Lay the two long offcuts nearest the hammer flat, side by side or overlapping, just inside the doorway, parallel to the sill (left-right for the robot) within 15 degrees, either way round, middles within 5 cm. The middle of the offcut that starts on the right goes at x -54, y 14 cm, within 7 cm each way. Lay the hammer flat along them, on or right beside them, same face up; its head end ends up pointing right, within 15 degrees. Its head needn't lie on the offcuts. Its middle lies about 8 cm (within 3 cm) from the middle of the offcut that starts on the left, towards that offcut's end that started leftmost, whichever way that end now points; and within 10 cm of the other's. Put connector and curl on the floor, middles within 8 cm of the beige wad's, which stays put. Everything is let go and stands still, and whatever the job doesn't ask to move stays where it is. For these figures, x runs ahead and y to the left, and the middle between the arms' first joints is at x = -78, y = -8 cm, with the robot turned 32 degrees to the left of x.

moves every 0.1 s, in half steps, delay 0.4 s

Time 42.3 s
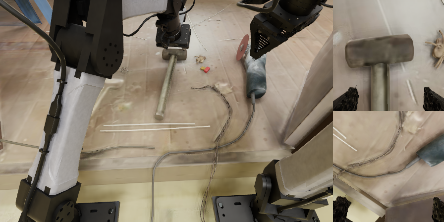C550 R555563346486598513578502562079 L506598405514585551598496480062

L501496496
L501496496
L501496496
L501496496
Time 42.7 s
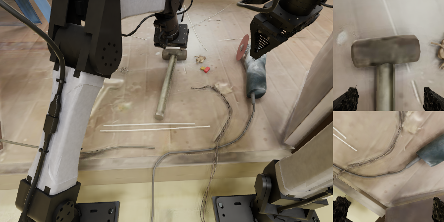C550 R555563346486598513578502562079 L504598405513585551598496481062

L501496496
L501496496
L501496496
L501496496
L499516497494500501500
L498536496493500503500
L497558498491500503500
L494580501489500505500
L494592501488500504500
L494590501489500505500
L498572503493500503500
L503558507497500501500
L503552509497500501500
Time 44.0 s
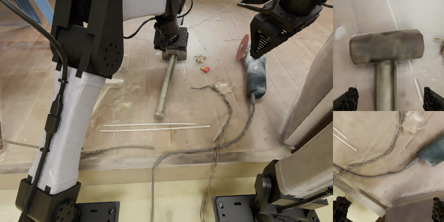C550 R555563346486598513578502562079 L503602404512587548598497481062

L503554509
L503548509497500501460
L505532511500500500460
L505518513502500497460
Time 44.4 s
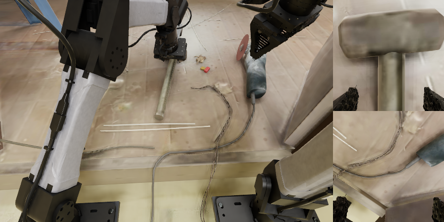C550 R555563346486598513578502562079 L502611404510590543598498482062

L503514514503500499473
L503514514503500499473
L503514514503500499473
L503486517507500497490
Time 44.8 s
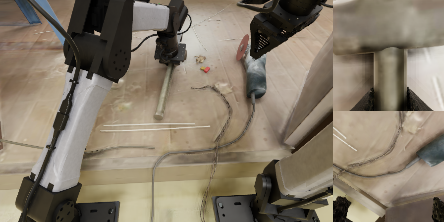C550 R555563346486598513578502562079 L503615403509591541598498482028

L505458521511500495490
L506412526517500492490
L509368533523498491490
L513324535529502489490
L513328538531502490490
L518334548538502487490
L521336558543502483490
L525338560543502483490
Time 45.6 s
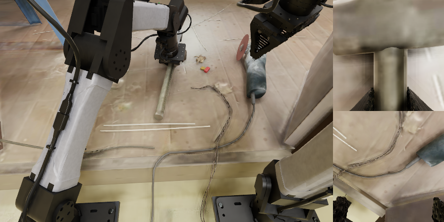C550 R555563346486598513578502562079 L502615402508592539598499482028

L525338560543502483490
L525338560543502483490
L523338562543502483490
L523338562544502481490
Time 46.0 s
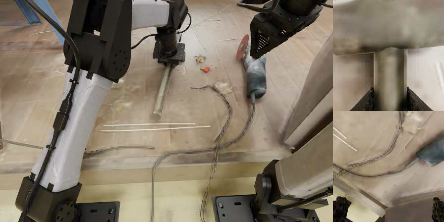C550 R555563346486598513578502562079 L501614400506593535598500482028

L525340563546502483490
L526342566546502483490
L526342566546502483490
L526342566546502483490
L526342566547502481490
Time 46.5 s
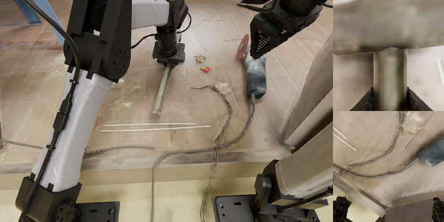C550 R555563346486598513578502562079 L501614399506594534598500482028

L500500500500500500490
L500500500
L501494503
L502492504
L500448490508510496490
L500404476513522495490
L502370461520536492490
L511336452527546489490
L520340477530538484490
L533346512537526481490
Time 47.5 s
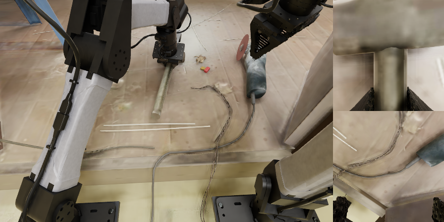C550 R555563346486598513578502562079 L500614398506594534598500482028

L537356542542516478490
L540360530546526475490
L543356507547540474490
L542358509547536474490
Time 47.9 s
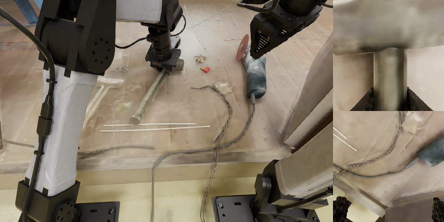C550 R555563346486598513578502562079 L496610386508596525594501467028

L544358525544526474490
L547362549545516473490
L546372553545512473490
L546376529543526471490
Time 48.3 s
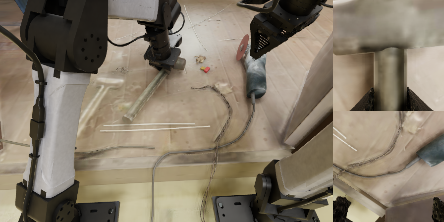C550 R555563346486598513578502562079 L496607383511596526591501458028

L547376505543540471490
L547380484542554470490
L547382474542560470490
L548386475540564469490
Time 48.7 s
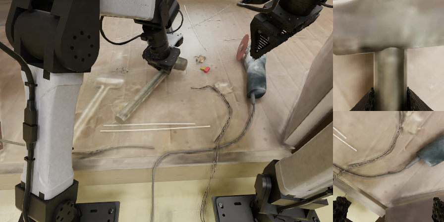C550 R555563346486598513578502562079 L496605381514595527588501453028

L548392475541566468490
L545400473540568466490
L542408463538568465490
L539414454535570466490
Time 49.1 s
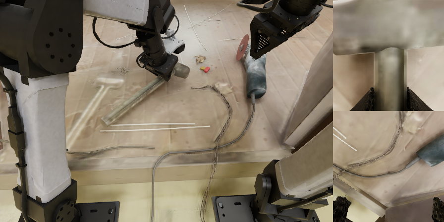C550 R555563346486598513578502562079 L495605372520595523578499437028

L537420448532570466490
L536426443528570466490
L534432439526570465490
L539432456523556462490
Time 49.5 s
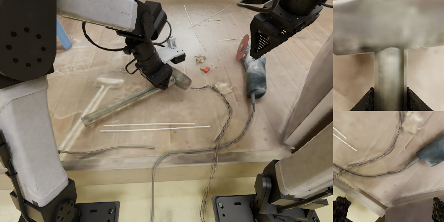C550 R555563346486598513578502562079 L493605361527595517559498419028

L535438449519556465490
L533444440516558465490
L529452433512556465490
L528460430509552465490
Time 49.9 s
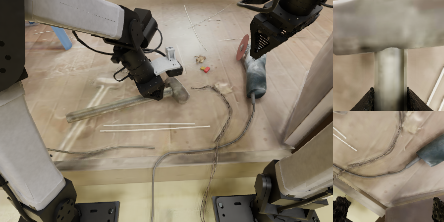C550 R555563346486598513578502562079 L489604351532594511535499406028

L534476443505542465490
L537486455504532462490
L545490470502524461490
L550490483502518461490
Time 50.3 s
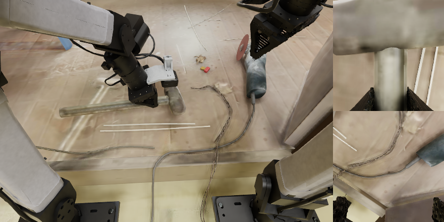C550 R555563346486598513578502562079 L486605344535594507515502401028

L555488494505514460490
L556494499502512461490
L550500490497510464490
L544504481492510468490
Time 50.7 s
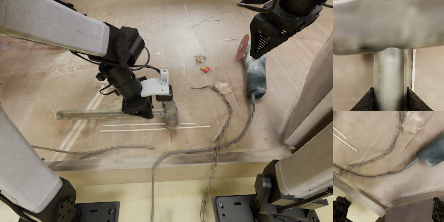C550 R555563346486598513578502562079 L483609338535594501505500400028

L541506475490510472490
L541500475490510472490
L539500478490510472490
L538498480492508473490
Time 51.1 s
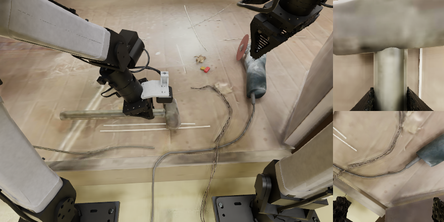C550 R555563346486598513578502562079 L484611339536593504504503400028

L536502479491508474490
L533506476490508476490
L533508476490508476490
L533506476490508476490
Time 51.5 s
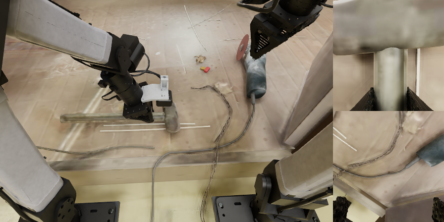C550 R555563346486598513578502562079 L483613338535594502504501400028

L533506476491508477490
L533506476491508477490
L533506476491508477490
L533506476491508477490
L533506476491508477490
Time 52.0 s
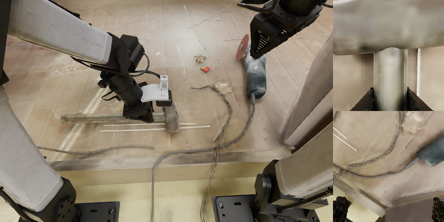C550 R555563346486598513578502562079 L484614338536593502504500400028

L533506476491508477490
L531504475490508479490
L526502476490506483490
L518500476490506486490
L515498478491504489490
L515498478491504489490
L516498477491504489490
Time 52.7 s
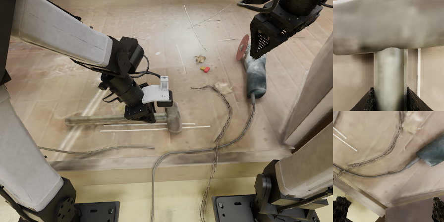C550 R555563346486598513578502562079 L485615338540591502503501400028

L516498477491504489490
L516498477491504489490
L515496478490504491490
L515496478490504491490
L513496477490504491490
L512496479490504491490
L513496477490504491490
L508496488494504491490
L504494501496502492490
L504494501496502492529
L506494499496502492529
L504494498496502492525
L495504487490500500500
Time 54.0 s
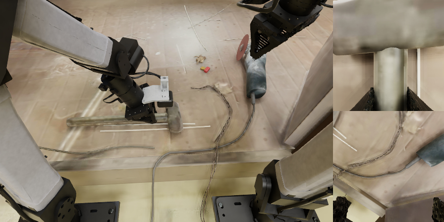C550 R555563346486598513578502562079 L486615338542591502503501400028

L487510479488500504500
L487512477487500505500
L486512478487500508500
L486488478493498503500
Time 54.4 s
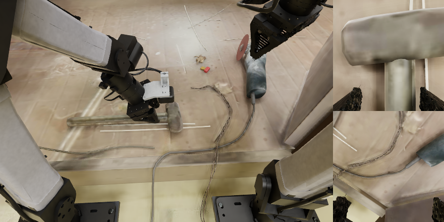C550 R555563346486598513578502562079 L488613341547588504501504400055

L486464478501498498500
L486430478513498492500
L484408477519498489500
L468432493509486494500
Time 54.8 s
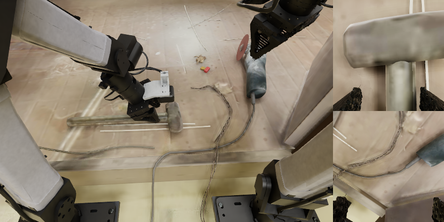C550 R555563346486598513578502562079 L488613341548587504501505400055

L454462515498474499500
L452500514485472504500
L451510530481464507500
L450514546477458509500
